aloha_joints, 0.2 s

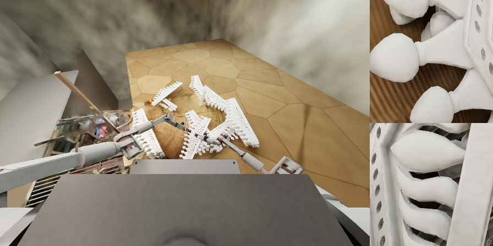R joints 124 -72 -144 -74 25 47 67, 586 -129 65, 56 28 -78, -21 -87 -45, 78. L joints -126 -101 139 -32 -60 43 20, 655 -25 62, 10 -61 -79, -58 -68 45, 78. Torso joints 11. Base. Camera 114 -1 948, 59 0 -81, 0 -100 0
[-2.191, -1.763, 2.424, -0.557, -1.053, 0.744, 0.354, 1.00, 2.162, -1.249, -2.519, -1.294, 0.434, 0.820, 1.177, 1.00, 0.011, 0.000, 0.000, 0.000]

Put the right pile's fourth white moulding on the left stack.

[-2.188, -1.762, 2.433, -0.571, -1.040, 0.743, 0.329, 1.00, 2.159, -1.263, -2.506, -1.285, 0.428, 0.826, 1.168, 1.00, 0.011, 0.000, 0.000, 0.000]
